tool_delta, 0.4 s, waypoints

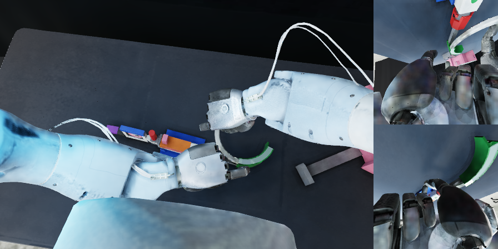R 80 717 242, -2 99 15, 95 6 -29, 10, tips -48 -84 193, -46 -99 194, -27 -76 98, -7 -80 92, 11 -87 83. L 100 685 119, 51 84 19, 74 -54 40, 39, tips -50 73 198, -49 120 198, -22 76 100, -3 78 94, 16 85 83. Camera 773, 0 94 33, 100 0 0

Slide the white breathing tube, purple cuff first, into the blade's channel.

R496500500501500495490t500500500i500500500 L500500500500500500502t500500500i500500500m500500500
